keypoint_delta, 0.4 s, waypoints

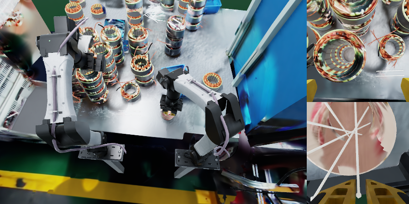R 95 767 359, -2 99 -15, 96 -2 -27, 9. L -252 561 476, 3 88 47, 100 1 -7, 94. Camera 878, 2 88 48, 100 -2 0

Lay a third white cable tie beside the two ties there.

R500500500507499498490499503 L500500500
